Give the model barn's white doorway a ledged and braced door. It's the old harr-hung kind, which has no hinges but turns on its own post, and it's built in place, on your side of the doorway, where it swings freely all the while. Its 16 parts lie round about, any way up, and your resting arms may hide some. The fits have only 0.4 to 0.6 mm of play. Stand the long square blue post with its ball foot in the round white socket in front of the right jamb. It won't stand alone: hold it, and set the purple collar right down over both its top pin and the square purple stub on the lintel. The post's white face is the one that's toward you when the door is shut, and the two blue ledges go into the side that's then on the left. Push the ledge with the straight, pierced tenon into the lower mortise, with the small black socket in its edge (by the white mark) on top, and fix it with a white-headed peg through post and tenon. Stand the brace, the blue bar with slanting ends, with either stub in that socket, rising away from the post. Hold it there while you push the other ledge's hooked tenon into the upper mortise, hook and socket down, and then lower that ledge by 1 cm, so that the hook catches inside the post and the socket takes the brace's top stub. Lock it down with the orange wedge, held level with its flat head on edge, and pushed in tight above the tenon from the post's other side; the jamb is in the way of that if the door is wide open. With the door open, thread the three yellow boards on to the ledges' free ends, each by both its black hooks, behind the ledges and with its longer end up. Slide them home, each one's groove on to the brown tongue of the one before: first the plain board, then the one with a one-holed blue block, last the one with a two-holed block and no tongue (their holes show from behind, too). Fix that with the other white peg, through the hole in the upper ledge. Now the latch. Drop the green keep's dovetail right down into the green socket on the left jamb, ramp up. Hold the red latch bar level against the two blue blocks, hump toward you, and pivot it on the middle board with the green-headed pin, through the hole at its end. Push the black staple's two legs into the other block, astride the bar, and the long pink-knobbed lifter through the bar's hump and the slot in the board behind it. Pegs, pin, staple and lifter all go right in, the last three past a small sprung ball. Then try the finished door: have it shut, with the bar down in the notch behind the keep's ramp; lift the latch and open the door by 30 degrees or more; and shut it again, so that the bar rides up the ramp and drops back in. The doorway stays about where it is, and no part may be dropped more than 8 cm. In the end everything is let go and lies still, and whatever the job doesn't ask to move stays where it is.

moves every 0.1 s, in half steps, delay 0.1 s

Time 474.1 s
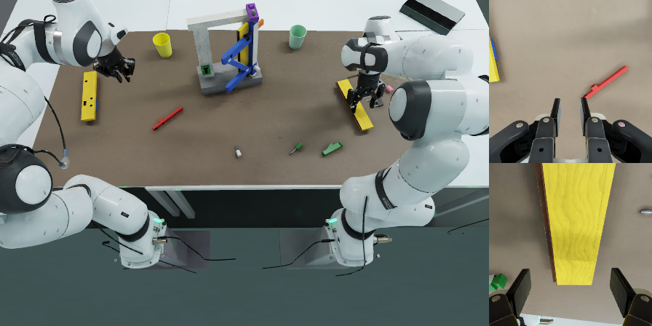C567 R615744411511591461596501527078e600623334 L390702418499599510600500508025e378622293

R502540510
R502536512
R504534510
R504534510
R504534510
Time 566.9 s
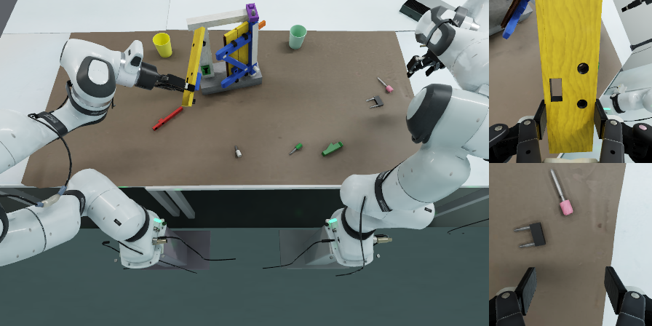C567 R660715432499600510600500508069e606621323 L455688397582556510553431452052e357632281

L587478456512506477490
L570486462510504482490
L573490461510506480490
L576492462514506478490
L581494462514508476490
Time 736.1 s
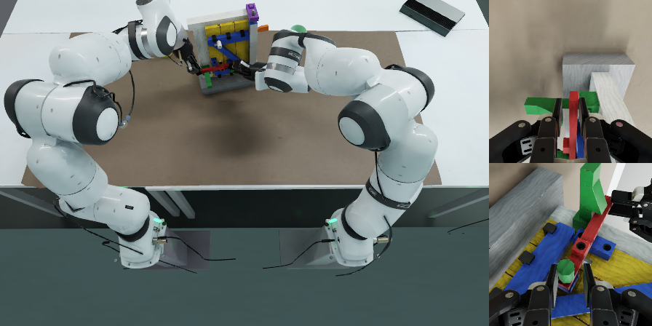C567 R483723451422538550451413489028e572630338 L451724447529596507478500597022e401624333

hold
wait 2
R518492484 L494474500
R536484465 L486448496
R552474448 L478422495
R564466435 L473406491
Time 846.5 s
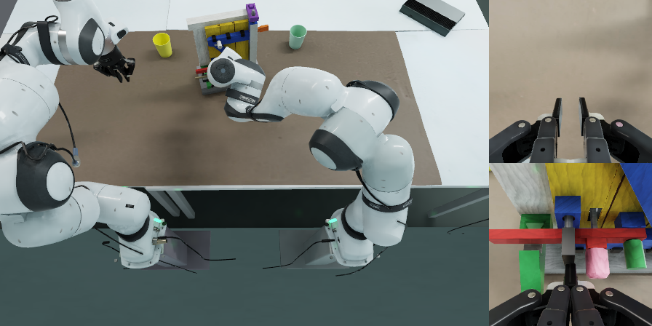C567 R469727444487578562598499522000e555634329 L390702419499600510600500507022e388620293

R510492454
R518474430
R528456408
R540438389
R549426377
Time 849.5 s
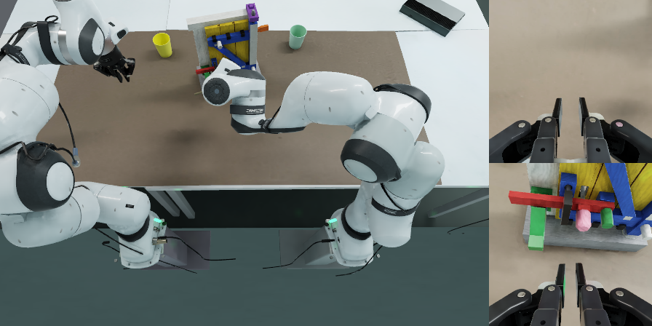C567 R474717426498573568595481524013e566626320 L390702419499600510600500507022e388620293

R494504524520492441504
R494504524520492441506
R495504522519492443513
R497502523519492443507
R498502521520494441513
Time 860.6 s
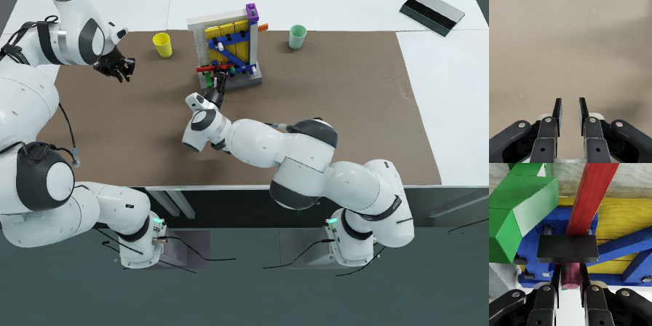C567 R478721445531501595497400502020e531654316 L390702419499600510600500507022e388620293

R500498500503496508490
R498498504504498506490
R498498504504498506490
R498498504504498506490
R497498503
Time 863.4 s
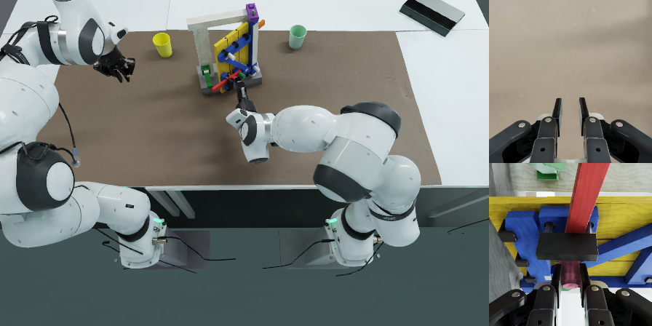C567 R490722435477501597499400501020e554632313 L390702419499600510600500507022e388620293

R516504487500492500490
R513500490
R510496491
R505492493
R505492493
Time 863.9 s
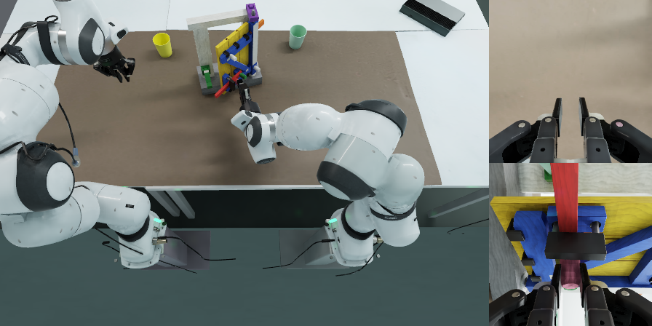C567 R491724434473502596499400501020e555631314 L390702419499600510600500507022e388620293

R504492495
R504492495
R504492495
R504494495
R503496497
hold
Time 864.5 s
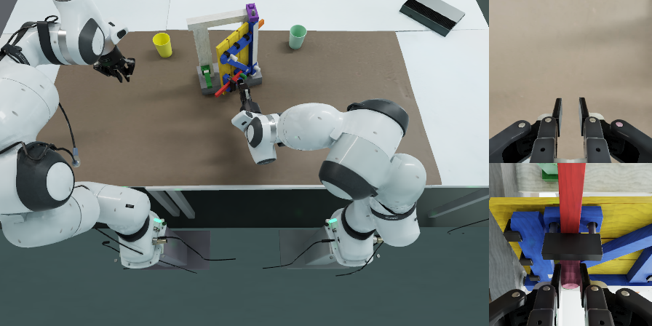C567 R492723433474501596499400501020e556630314 L390702419499600510600500507022e388620293

hold
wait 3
R500498500
R503498499
R503498499500500500514
R503498499498500499513
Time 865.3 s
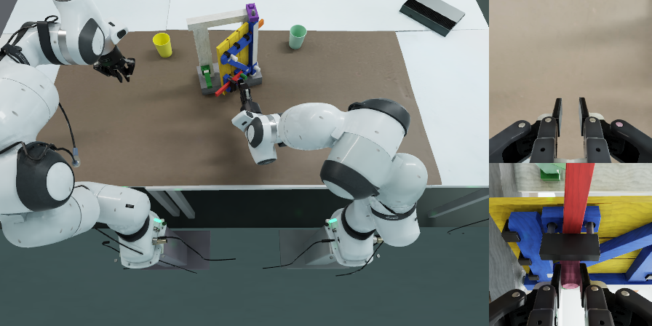C567 R492723433474500596500400500020e557630314 L390702419499600510600500507022e388620293

R503498499498500499513
R501498498498500499506
R503500499
hold
hold
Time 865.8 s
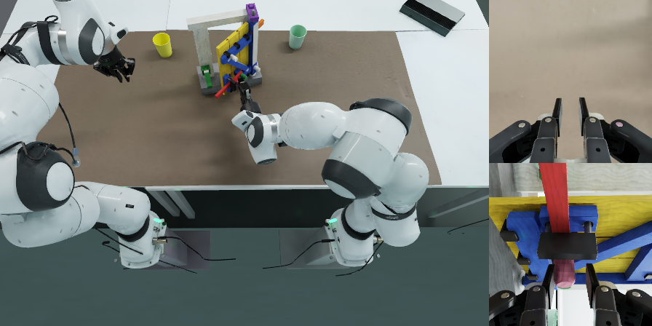C567 R492722433474501597500400501033e557629314 L390702419499600510600500507022e388620293

hold
hold
hold
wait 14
R510500476
R520500452
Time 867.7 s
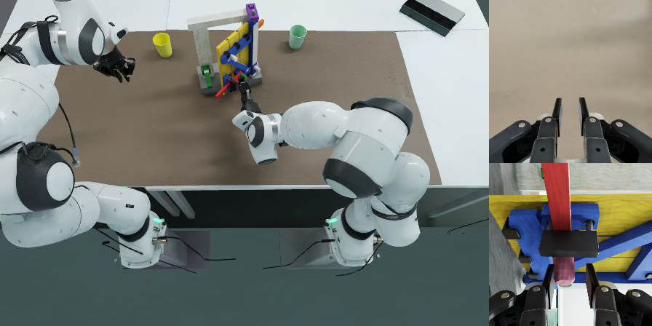C567 R492722433474501596499400501033e558629314 L390702419499600510600500507022e388620293

R521498450
R528494442
R532492444
R535492447
R533492453
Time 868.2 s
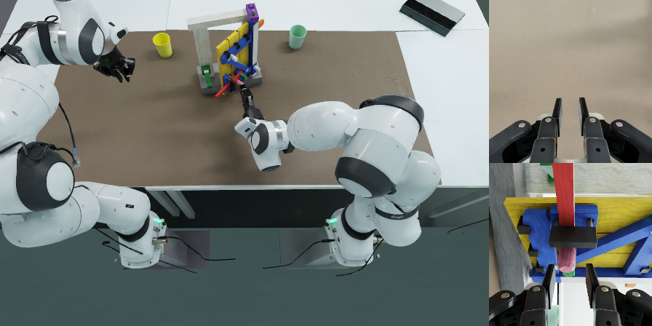C567 R494723425472502596499400502033e563626314 L390702419499600510600500507022e388620293

R527492466
R520492478
R514494488493514497500
R511494494481524494500
R509498495469534491500
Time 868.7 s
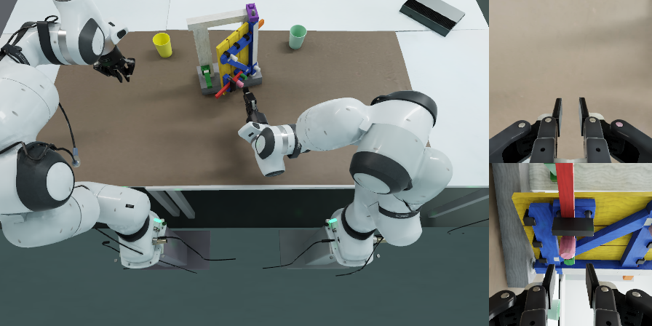C567 R498723421475506597497400505033e570624315 L390702419499600510600500507022e388620293

R500494496463536491500
R496492498461536490500
R498494499459536489500
R500500500459536489500
R500502500459536489500
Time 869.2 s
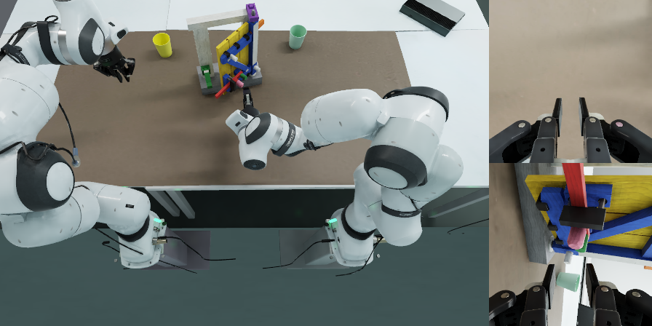C567 R498723420498531595493405531033e575622316 L390702419499600510600500507022e388620293

R499506502460536492495
R498508504459534494495
R496510505457532499491
R496514505456530501500
R493516506454526507491
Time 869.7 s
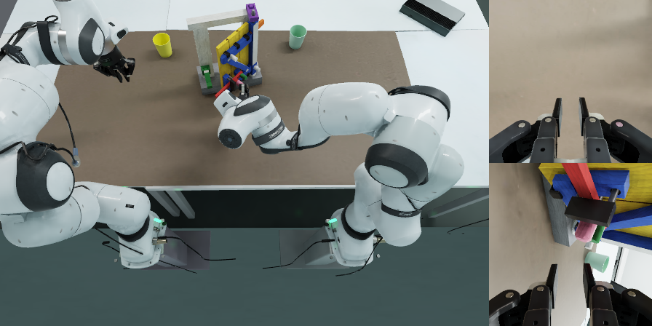C567 R499722420516557580499419558024e576622317 L390702419499600510600500507022e388620293

R493520506455524509494
R491522505454522511487
R490522504455520514492
R488522504456520517489
R486524503457520519500
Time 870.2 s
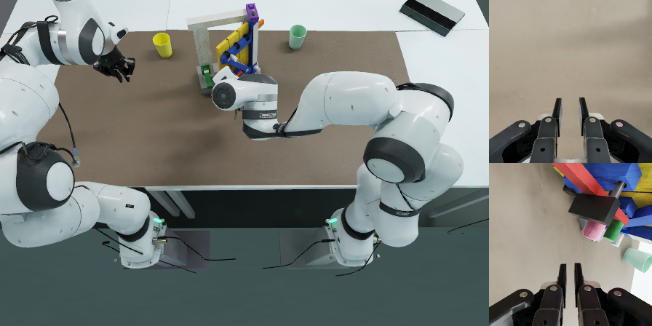C567 R499722420517579559511439578010e576622319 L390702419499600510600500507022e388620293

R486524503460518524492
R484526502462518528495
R484526502467516534493
R483526499469516537500
R484524496472516540500
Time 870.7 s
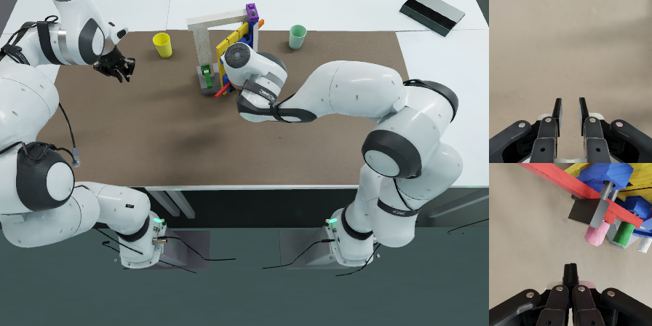C567 R497722421504593537527463589001e578622321 L390702419499600510600500507022e388620293

R485524489475516544500
R488526482478516547500
R490524476481518551500
R492522473487520551500
R494518472492524551500
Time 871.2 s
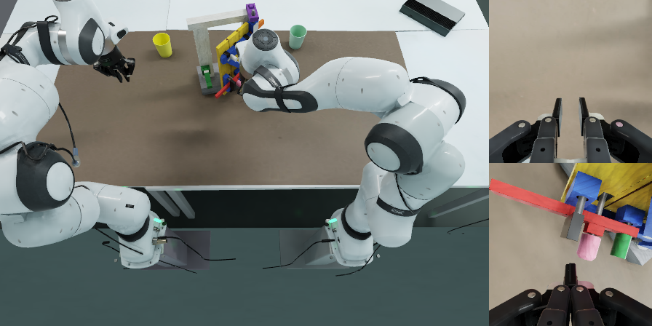C567 R494723425477593529544484588000e581622322 L390702419499600510600500507022e388620293

R495518470499526549500
R495518470502528546500
R497518471505528545500
R498518473505530545500
R500520474500522530500
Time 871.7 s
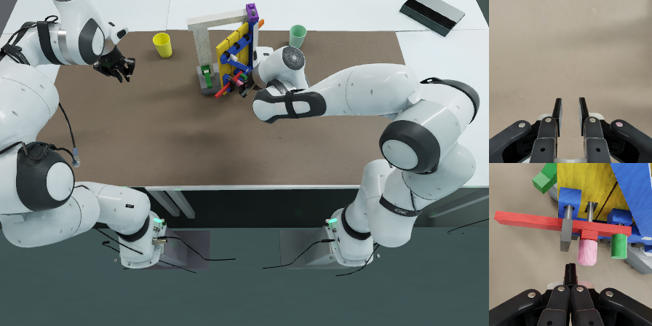C567 R493722425455580540561495579000e586621322 L390702419499600510600500507022e388620293

R501520477498514516500
R501518481494510508500
R502516486494506504500
R504516486492504503500
R502516486493504501500
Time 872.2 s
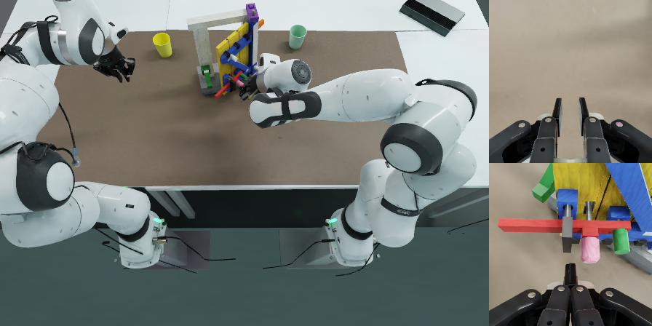C567 R493723423451576543564498576000e586621322 L390702419499600510600500507022e388620293

R500514485495504502500
R501510487
R498506490
R498502495
hold
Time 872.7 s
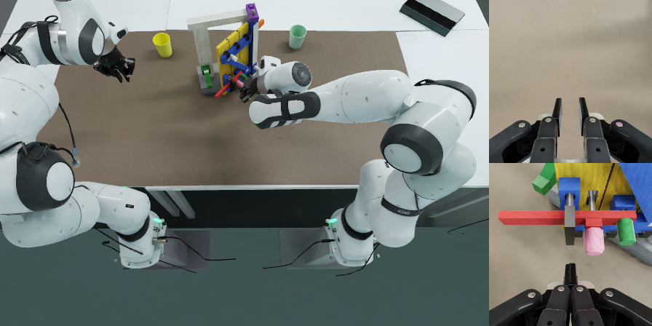C567 R493725422452577542565500576000e586621321 L390702419499600510600500507022e388620293

hold
hold
hold
hold
hold
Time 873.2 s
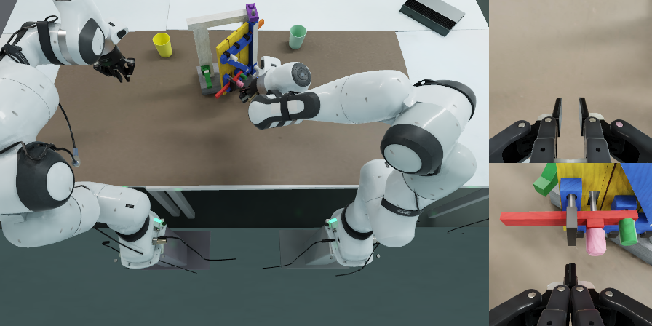C567 R493725421451577542565500576000e586621321 L390702419499600510600500507022e388620293

R489504511
R479510519
R464510530502502496500
R450510547505506493500
R439512557504518491500
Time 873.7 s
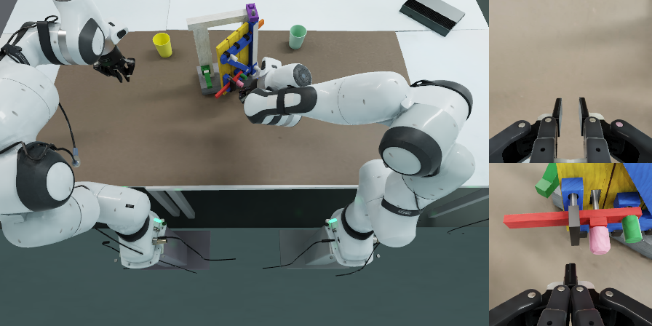C567 R492725421450576542568504574000e583621321 L390702419499600510600500507022e388620293

R433516561505528489500
R431516562505536489500
R433514563505538487500
R439510563508536486500
R445504564508534486500
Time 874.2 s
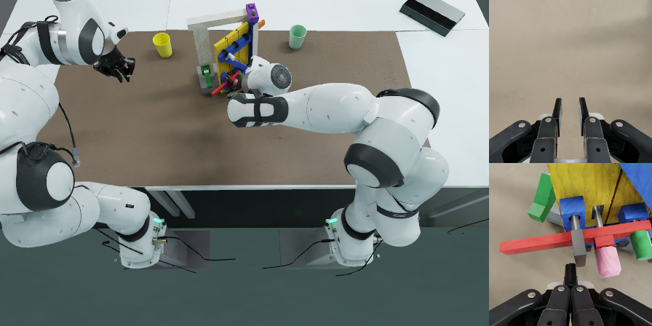C567 R481726427459577549582508557000e565626315 L390702419499600510600500507022e388620293

R453500565511530485500
R459498561510528487500
R465498557510526487500
R470498552507524488500
R471496549507522488500
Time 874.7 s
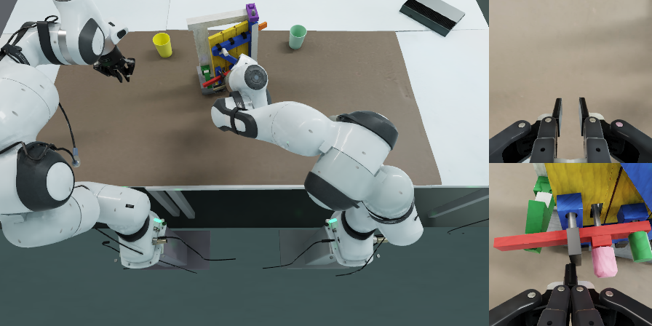C567 R475727433469577556591506541000e548636308 L390702419499600510600500507022e388620293

R473494545507520488500
R476494542507518488500
R478496538507516488500
R481496535507514488500
R482496534507514488500
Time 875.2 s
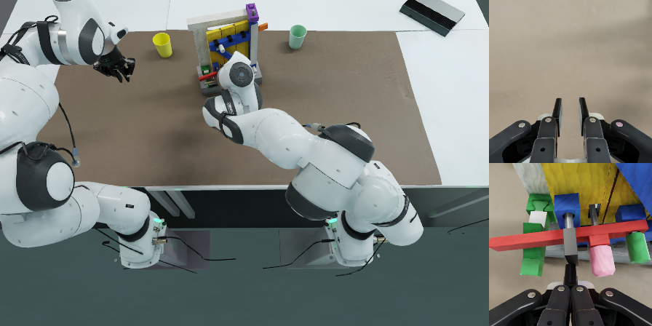C567 R471727438476577559595506530000e539643305 L390702419499600510600500507022e388620293

R484498534508514486500
R484498534508514486500
R485498535508510486500
R489498537508506486500
R491498537508504486500
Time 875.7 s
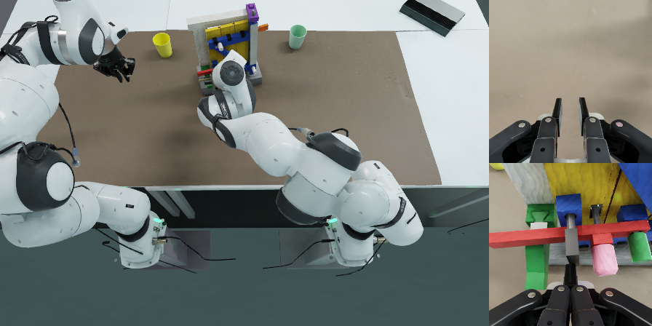C567 R469727440480577560597506524000e535648304 L390702419499600510600500507022e388620293

R495500539505502487500
R495500533505502487500
R495500528505500489500
R493504521505500489500
R492506518505500489500
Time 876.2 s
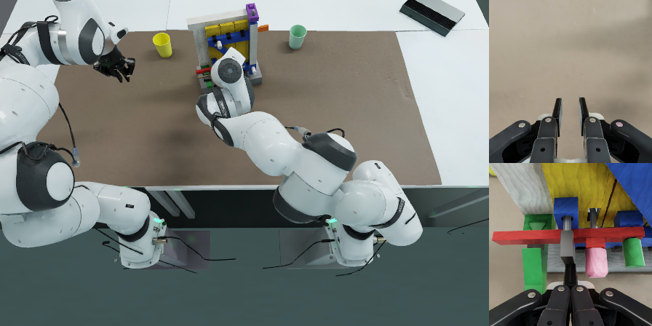C567 R469726443481577561597506523000e533649305 L390702419499600510600500507022e388620293

R493506517505500487500
R493506517505500487500
R495504517505500489500
R498504514504502491500
R502500512503502493500
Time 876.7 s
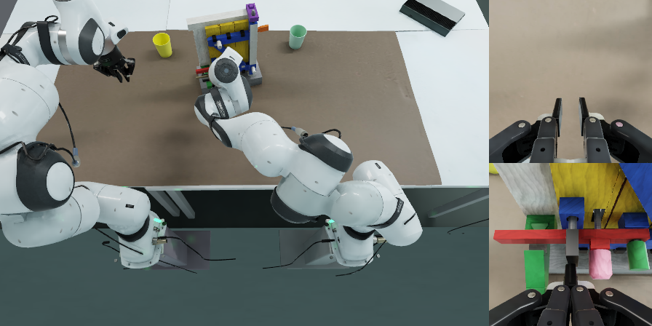C567 R468727443484577561597502523000e532651305 L390702419499600510600500507022e388620293

R502496510
R504492510
R504490510e504494506
R506488511
R504488510
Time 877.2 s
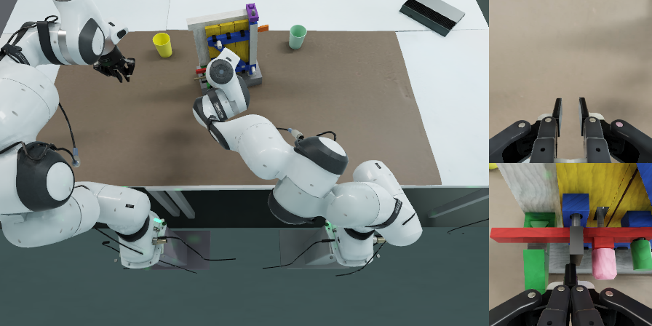C567 R468728443487578562597499523000e531653305 L390702419499600510600500507022e388620293

R504488510
R504488510
R504488510
R508488497 L500500500500500500513
R511488483 L500500500500500500513
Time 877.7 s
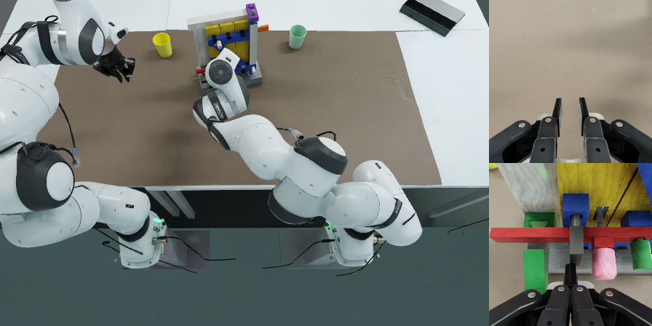C567 R468728443487578562597499522000e531653304 L390702419499600510600500507022e388620293

R516486468 L500500500500500500526
R519482449 L500500500500500500515
R524472426500498504514 L500500500500500500526
R527466403 L500500500500500500514
R528472408 L500500500500500500513
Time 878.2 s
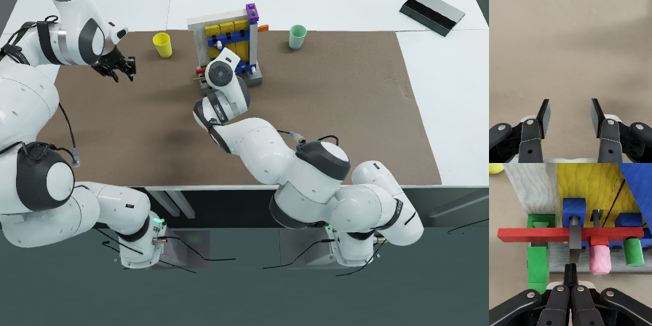C567 R469723440487576564598498522013e532652299 L390702419499600510600500507060e388620293

R531472400494498504514 L500500500500500500514
R536476398492498503513 L500500500500500500513
R536488413490498504511 L500500500500500500513
R536494413488498504530 L500500500500500500514
R536502419486498503530 L500500500500500500513
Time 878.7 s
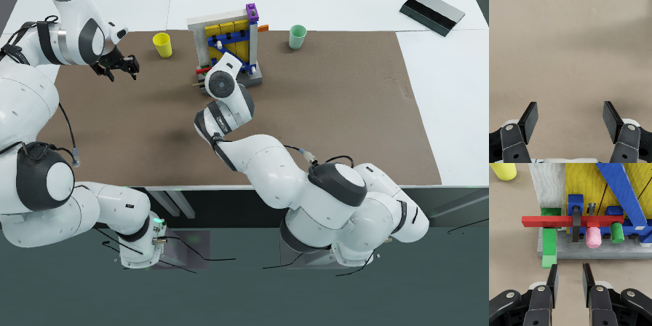C567 R470713428487573568598497522026e537649286 L390702419499600510600500507074e388620293

R533504425484498502530 L500500500500500500513
R530514439484496502520
R528518442486496503538
R528522449486498503531
R528524449484498502529
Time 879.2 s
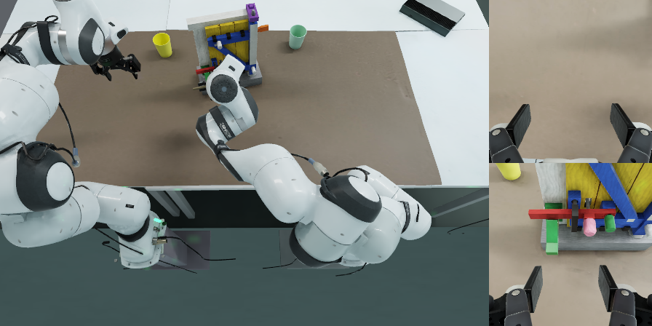C567 R472708421487572568598498522070e541647279 L390702419499600510600500507087e388620293

R527524451484498502517
R526526452487496501505
R525528454487496501500
R525530454487498501500
R527530457485498500500
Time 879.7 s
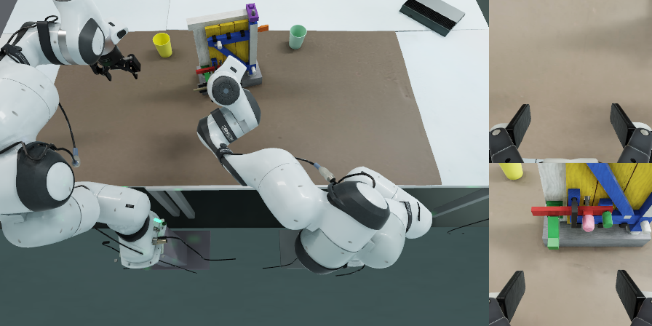C567 R473705417486573567598498522087e544646276 L390702419499600510600500507087e388620293

R524534462487498501500e537466500
R524536469487498501500
R523540471487498501500
R522542472487496501500
R520540474487496501500
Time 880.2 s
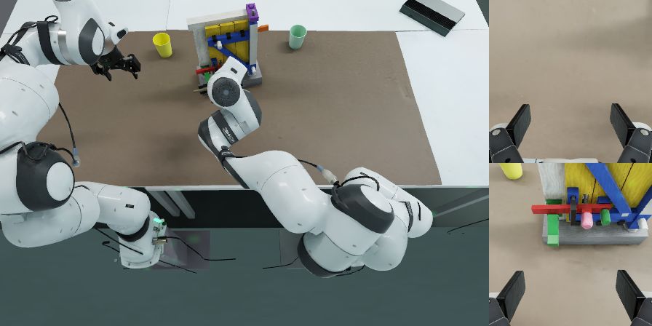C567 R473704416487573567598498521087e545646275 L390702419499600510600500507087e388620293

R520540474487496501500
R516536476486496503500
R511526483488496504500
R504514491491496505500
R498504499494498504500
